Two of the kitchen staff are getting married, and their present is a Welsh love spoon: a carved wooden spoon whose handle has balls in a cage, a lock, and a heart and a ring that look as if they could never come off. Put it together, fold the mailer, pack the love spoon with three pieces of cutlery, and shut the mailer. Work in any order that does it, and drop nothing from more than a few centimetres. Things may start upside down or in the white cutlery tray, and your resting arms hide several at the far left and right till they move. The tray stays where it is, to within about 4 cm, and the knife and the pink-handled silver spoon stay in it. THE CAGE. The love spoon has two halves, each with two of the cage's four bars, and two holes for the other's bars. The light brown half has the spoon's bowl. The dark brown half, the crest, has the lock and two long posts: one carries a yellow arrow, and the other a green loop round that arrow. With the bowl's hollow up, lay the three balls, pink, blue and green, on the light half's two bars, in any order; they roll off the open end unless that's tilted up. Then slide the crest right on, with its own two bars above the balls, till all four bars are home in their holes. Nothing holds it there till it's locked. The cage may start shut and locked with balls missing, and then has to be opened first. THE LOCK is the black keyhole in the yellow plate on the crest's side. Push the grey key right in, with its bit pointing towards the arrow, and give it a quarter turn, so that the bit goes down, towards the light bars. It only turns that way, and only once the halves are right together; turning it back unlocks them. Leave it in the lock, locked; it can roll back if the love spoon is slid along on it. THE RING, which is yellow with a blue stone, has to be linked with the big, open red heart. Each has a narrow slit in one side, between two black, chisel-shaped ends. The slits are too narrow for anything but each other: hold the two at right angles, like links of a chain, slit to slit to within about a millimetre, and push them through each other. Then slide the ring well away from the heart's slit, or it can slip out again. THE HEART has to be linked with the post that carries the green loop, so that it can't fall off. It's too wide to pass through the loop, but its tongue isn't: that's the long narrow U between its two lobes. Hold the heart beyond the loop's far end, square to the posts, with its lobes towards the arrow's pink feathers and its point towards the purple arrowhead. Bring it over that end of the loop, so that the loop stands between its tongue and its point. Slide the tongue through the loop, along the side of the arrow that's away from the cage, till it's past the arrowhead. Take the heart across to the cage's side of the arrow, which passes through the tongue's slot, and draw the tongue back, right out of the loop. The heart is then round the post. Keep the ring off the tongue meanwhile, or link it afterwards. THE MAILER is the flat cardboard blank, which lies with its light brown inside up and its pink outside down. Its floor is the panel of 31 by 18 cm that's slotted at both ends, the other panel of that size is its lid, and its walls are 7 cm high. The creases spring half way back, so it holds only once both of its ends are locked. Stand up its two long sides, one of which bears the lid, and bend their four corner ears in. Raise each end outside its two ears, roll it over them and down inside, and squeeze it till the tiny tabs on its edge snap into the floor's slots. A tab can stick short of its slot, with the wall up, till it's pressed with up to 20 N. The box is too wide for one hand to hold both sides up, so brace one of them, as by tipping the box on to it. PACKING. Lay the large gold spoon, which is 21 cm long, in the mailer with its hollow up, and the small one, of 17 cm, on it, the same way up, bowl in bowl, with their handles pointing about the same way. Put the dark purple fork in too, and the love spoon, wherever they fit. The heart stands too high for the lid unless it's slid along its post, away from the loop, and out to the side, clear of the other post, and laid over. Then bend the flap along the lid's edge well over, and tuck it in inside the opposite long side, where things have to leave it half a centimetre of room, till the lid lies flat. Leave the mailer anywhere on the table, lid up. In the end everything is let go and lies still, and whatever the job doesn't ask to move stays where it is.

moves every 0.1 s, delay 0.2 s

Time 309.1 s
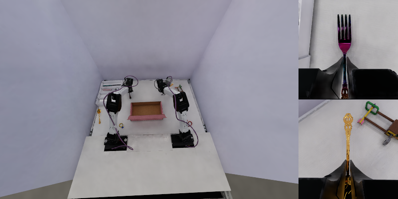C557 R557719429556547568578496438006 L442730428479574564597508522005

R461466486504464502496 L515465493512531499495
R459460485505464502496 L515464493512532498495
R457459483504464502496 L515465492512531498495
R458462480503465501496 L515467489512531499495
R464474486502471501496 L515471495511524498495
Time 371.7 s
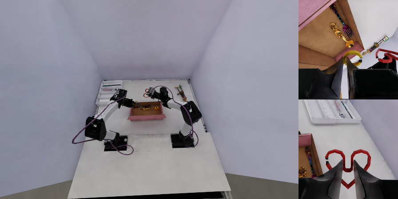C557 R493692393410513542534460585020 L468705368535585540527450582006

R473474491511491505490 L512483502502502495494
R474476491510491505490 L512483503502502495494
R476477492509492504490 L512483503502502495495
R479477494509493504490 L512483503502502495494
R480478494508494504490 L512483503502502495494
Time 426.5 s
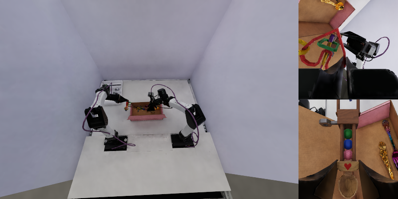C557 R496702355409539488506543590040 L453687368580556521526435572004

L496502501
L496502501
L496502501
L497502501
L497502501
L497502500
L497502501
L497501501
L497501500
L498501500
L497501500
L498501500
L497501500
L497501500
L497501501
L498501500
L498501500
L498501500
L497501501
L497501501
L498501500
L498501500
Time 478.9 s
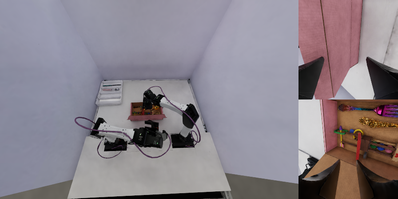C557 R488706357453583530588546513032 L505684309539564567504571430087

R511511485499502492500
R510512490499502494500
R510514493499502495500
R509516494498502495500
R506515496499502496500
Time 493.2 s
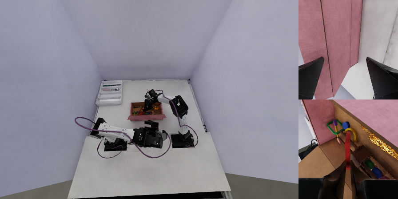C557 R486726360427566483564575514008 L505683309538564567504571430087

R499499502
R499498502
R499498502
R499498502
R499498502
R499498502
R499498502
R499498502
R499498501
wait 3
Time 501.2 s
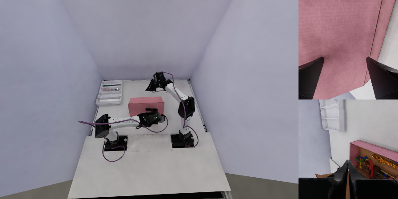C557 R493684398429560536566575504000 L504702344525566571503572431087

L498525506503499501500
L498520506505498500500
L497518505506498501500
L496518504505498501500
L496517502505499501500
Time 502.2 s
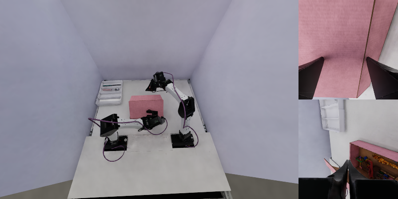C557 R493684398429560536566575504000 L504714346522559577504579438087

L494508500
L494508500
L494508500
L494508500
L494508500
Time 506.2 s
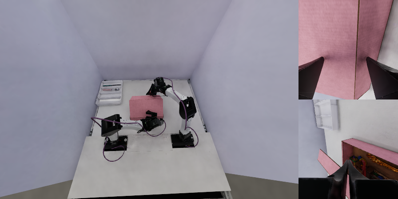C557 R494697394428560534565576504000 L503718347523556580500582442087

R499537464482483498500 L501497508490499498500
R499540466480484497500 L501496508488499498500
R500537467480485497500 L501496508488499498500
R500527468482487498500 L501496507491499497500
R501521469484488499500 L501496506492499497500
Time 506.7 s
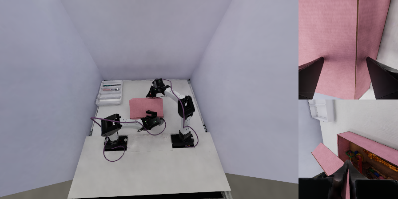C557 R494704391426563523566575506000 L503719347523561576499578437087

R501519470484489500500 L500495506492498497500
R501520471484489500500 L500495506491498497500
R501523474484489500500 L501494506491498497500
R502522474484490499500 L501494506493498497500
R502519473485491499500 L501494505494498497500
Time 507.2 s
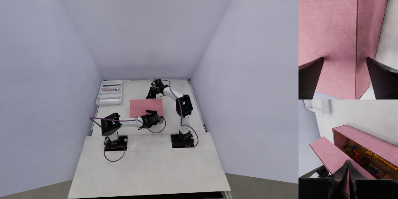C557 R493707388425565514566575507000 L503720348523567570499573431087

R502516472486492499500 L501493505496498497500
R502514472486493500500 L501493504497498497500
R502514473486494500500 L501492504498498497500
R502513473486494500500 L501492504498498497500
R502514472486494500500 L501492504498498497500
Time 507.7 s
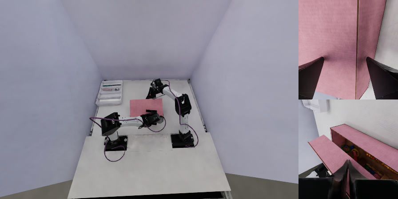C557 R493709389425565511566574508000 L503720349523570568499570429087

R502514472485494500500 L501492504498498497500
R502514472485494500500 L501493504498498497500
R502514472485494500500 L501492504498498497500
R502514472486494499500 L501493504498498497500
R502514472486494499500 L501493504498498497500
R502513474487495500500 L501492504498498497500
R502512475487495500500 L501492504499498497500
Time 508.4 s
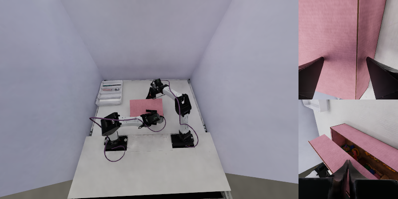C557 R493709388425565510566575508000 L503720349523570567499569428087

R502512475487495499500 L501492504499498497500
R502512475487495499500 L501492504499498497500
R502512475487495499500 L501493504499498497500
R502511476488495499500 L501492504499498497500
R502511476488495499500 L501492504499498497500
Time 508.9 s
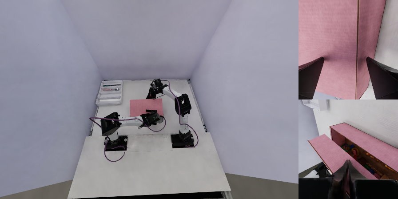C557 R493709388425565509566575508000 L503720349523570567499569428087

R502510478489496499500 L501492504499498497500
R502509480490497499500 L501492504499498497500
R502509481490497499500 L501492504499498497500
R502509481490497499500 L501493504500498497500
R502509481490497499500 L501493504500498497500
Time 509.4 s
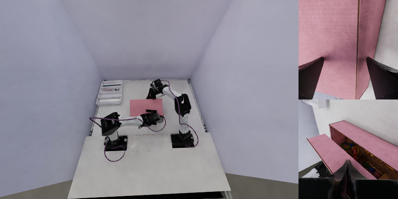C557 R493710387424565507565575508000 L502720349523571567499569427087

R502509481490497499500 L502493504500498497500
R502509481490497499500 L502493503500498497500
R502508481490497499500 L502493504500498497500
R502508482490498499500 L501493504500498497500
R502508482490498499500 L501493504500498497500
R502507482490498499500 L502493504501498497500
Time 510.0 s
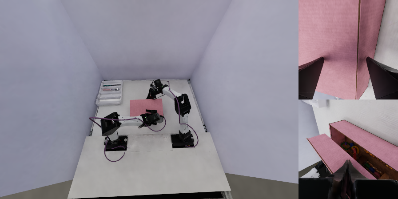C557 R493710387424565506565575508000 L502720349523571566499568427087

R501512481489497499500 L501494504498498497500
R501516479488495498500 L501495504496498497500
R500520479488494498500 L500496504494498497500
R500522478488494498500 L500497504492498497500
R500522479488495498500 L501499505491499498500
R500522480489496499500 L501501505490499498500
R500521482489497499500 L501502506489499498500
R500520483490497499500 L502504507489499498500
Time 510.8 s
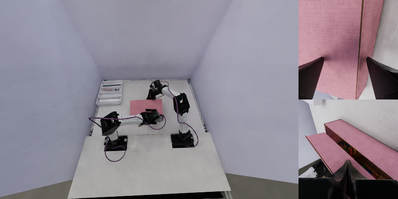C557 R493715387425566502566575508000 L502721348523577559501561421087

R500521484491498499500 L502506507488499499500
R500521484491498499500 L502508507488499499500
R499520484491498499500 L502509507488499499500
R499518485492498499500 L502510506489499499500
R499514484492498500500 L502510506492499499500
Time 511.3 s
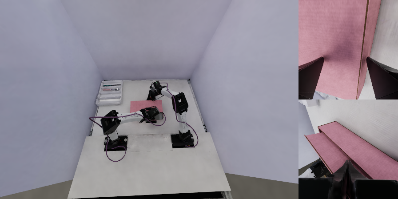C557 R493721388425566501566575507000 L502721349524584548502549413087

R500512486492498499500 L502511504494499499500
R500512488492498498500 L502512503496499500500
R500510491492498498500 L502514502497499500500
R501509494492498498500 L501515501
R502509493493498497500 L501513501
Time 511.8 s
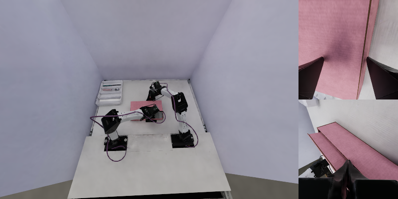C557 R493722388424565499564576507000 L502722350525587542503543410087

R502509493495499497500 L501511501
R503509493496499497500 L501510501
R503509493496499497500 L501510501
R503509493496499497500 L501510501
R503509493496500497500 L501509501
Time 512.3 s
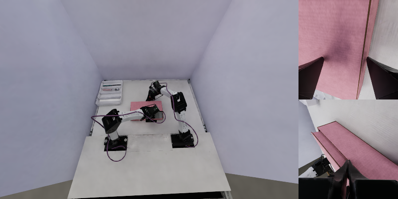C557 R492722388424564497564576505000 L502723350524587542503543410088

R503509493496500497500 L501509501
R503509493496500497500 L501509501
R503509493496500497500 L501509501
R503509493496500497500 L501509501
R503509493496500497500 L501509501
R503509493496500497500 L501509501
R503509493496500497500 L501509501
R504507495497501497500 L501509500
R505505498497501497500 L502510499
R505503501498502497500 L502511499
R506501503499503497500 L502511499
R506493508500504498500 L502511499
R506484513501506498500 L502511498
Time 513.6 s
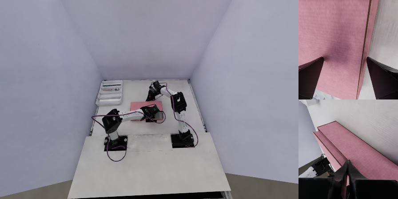C557 R492722388424564496564576505000 L502723350524588542503542409088

R506473523504509498500 L502511498
R505463534508511499500 L502510498
R503465532509510500500 L502509498
R510460537512511501500 L501508498
R519456539513511501500 L501507497
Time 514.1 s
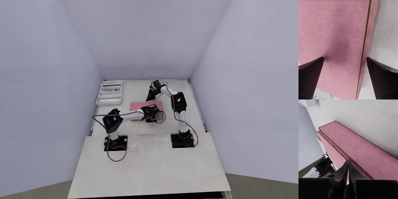C557 R493719389426567496567575501000 L503725350524588542504542409088

R520457538514511501500 L501507497
R527450535515509501500 L501507497
R531448527514507501500 L501508497
R533444522514505502500 L502508497
R526444522516504502500 L501508497
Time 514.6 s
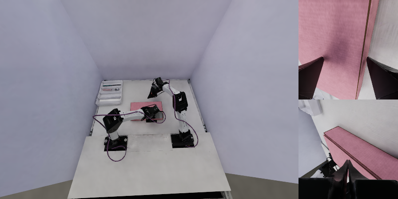C557 R498715394427568501568573495000 L503725350524588541504542409088

R522445520517502503500 L502508496
R518449517516501503500 L502508497
R517453516515501503500 L502507496
R517454516515501504500 L501507496
R516454517515502504500 L502507496
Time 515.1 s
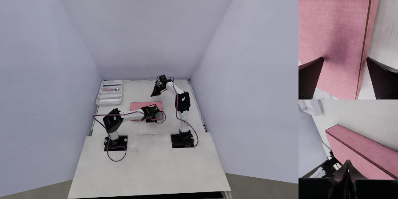C557 R507708396428569503569572494000 L503725350524588542504542409088

R513454516515501504500 L501508496
R511454516516501504500 L501508496
R510454516516501504500 L502508496
R511456515515501504500 L501508496
R511457516515502504500 L502507496
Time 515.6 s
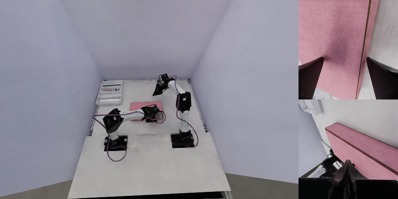C557 R511706397428570503569572494000 L503725350524588542504542409088

R508459516516502504500 L501507496
R506462515515502504500 L501507496
R504462515516501504500 L502507496
R504463515515501504500 L501507496
R504463515515501504500 L501507496
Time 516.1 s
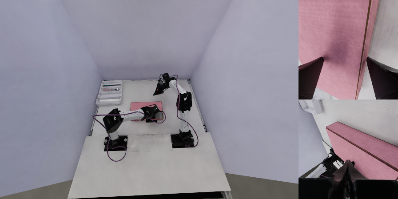C557 R513704397428569503569572493000 L503725350524588542504542409088

R504463516516502504500 L502507496
R503464516516502504500 L501507496
R504465517516502504500 L501507496
R504465517516502504500 L501507496
R504465517515502504500 L501507496
R503465517515502504500 L501507496
R504465517515502504500 L501507496
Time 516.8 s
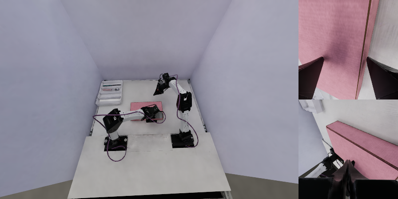C557 R513703397428569502569572494000 L503725350524588542504542409088

R504465517516502504500 L501506496
R504465517516502504500 L501506496
R504465517516502504500 L501506496
R504465517516502504500 L501506496
R504465517515502504500 L501506496
R503467516515502504500 L501506496
R501474514513501503500 L501506496
R499482512510501502500 L501506496
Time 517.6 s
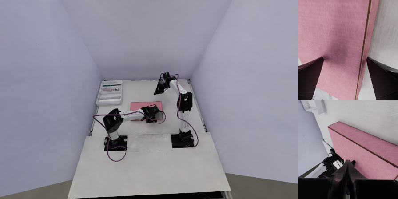C557 R514700398427568505568573496000 L503725350524587542504542410088

R498487510508500502500 L501506496
R498488510508500502500 L501506496
R498488510508500502500 L501506496
R498488510508500502500 L501506496
R498488510508500502500 L501506496
R498488510508500502514 L501491494
R498489509507500502512 L501476492
R499489507506500501511 L501468491
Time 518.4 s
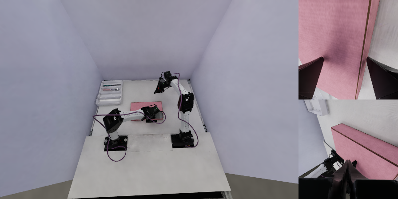C557 R514697399427567509567574498000 L503725350524587542504543410088

R500491504504500501512 L495455492
R500494502502500500512 L491444494
R500496501502501500509 L488445494500502497500
R500496501501501500513 L479449495501503497500
R501497500501501500513 L468458498500503498500
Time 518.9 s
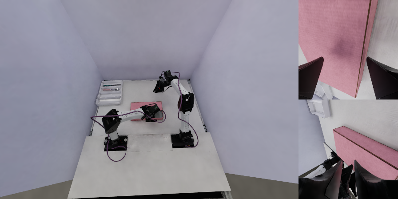C557 R513695401426566512566575502024 L501719349522589541504541409088

R501499500500501500509 L464466500
R501500500500501500513 L458471500500503501500
R501500500499501500512 L457477497499504502500
R501500499499501500509 L459480496498505503500
L470484495498505502500
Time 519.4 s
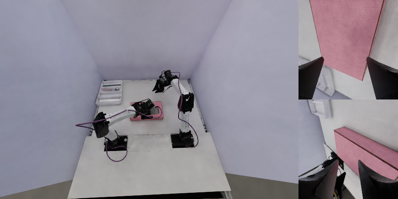C557 R513695401425565513566575503044 L491705351524587544508543410088

R501500499499501500513 L476486494499505502500
R501500499499501500513 L479489493498506502500
R501501499499501500509 L479489493498505502500
L480488495499504501500
L483488494499505501500
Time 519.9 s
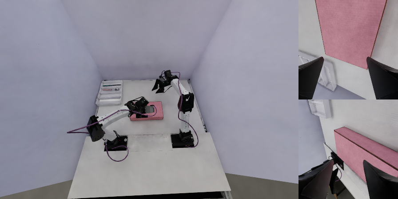C557 R513695401425565513566575503060 L481701351523587543507542410088

L486490493499505501500
L487491493499505501500
L487491493499504501500
R501501498 L487491493499504500500
R501502498 L489492493499504500500
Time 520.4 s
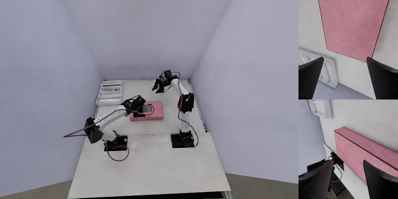C557 R513694401425565513566575504060 L476699352523588543506542410088

R501503499 L492493493499504500500
R501503499 L494495492499504501500
R501503499 L496495492499504501500
R501503499 L496495492499504500500
R501503500 L496495493499503500500
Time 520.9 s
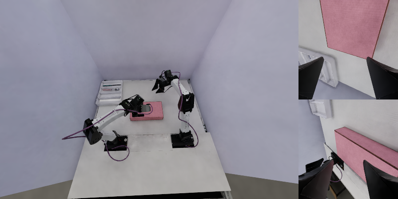C557 R513694401425565513566575504060 L474698352523588542506542410088

R501503500 L496495493500503500500
R501503499 L496495493500503500500
R501503499 L496495493500503500500
R500503499 L497494494500503500500
R500503499 L497494494500503500500
R500502500 L497494494500503500500
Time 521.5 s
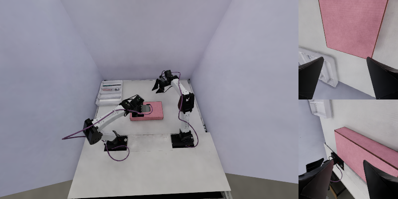C557 R513694401425565513566575503060 L473698352523588542506542409088

R500502500 L498496495
R500502500 L498496495
R500502500 L498496495
R500502500 L499496495
R500502500 L499496495
R500502500 L499496495
L499496495
R500502500 L499496495
R500502500 L499497496
L500498497
R500502500 L500499498
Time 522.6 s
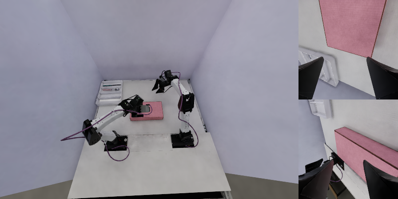C557 R513694401425565513566575503060 L473697351523588542505542409088

hold
hold
hold
hold
hold
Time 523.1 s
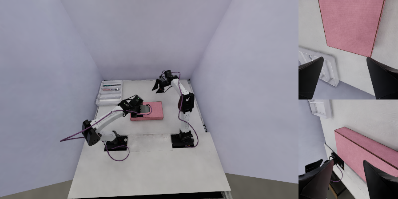C557 R513694401425565513566575503060 L472697350524588542504542409088

hold
hold
hold
hold
hold
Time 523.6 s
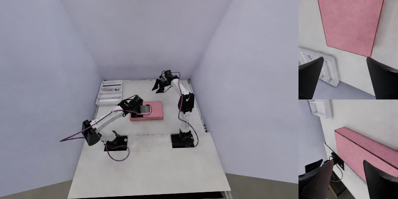C557 R513694401425565513566575503060 L472697350524588541503542409088

hold
hold
hold
hold
hold
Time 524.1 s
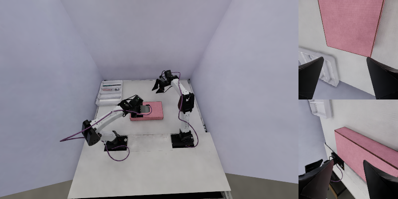C557 R513694401425565513566575503060 L472697350524588541503542409088

done
